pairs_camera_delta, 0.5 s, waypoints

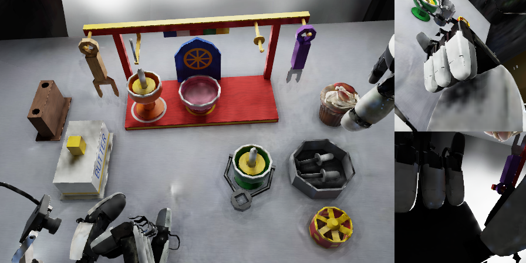R 267 -52 522, -50 3 86, -57 74 -36, 80, tips 39 127 70, 43 21 78, 27 74 5, 40 74 -9, 51 73 -27. L -77 106 455, 29 -27 92, 94 24 -22, 49, tips 34 -110 71, 35 -35 74, 12 -75 5, 24 -76 -10, 38 -78 -26. Camera 491, -5 -56 -82

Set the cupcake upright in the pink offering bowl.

R: position x=-21 y=+1 z=+36 rotation rx=+0.1 ry=+0.3 rz=+0.1 grip=+6 thumb thumb_x=+0 thumb_y=-1 thumb_z=+0 index index_x=+0 index_y=+1 index_z=+0 | L: position x=+0 y=+0 z=+0 grip=-4 thumb thumb_x=+0 thumb_y=+0 thumb_z=+0 index index_x=+0 index_y=+0 index_z=+0
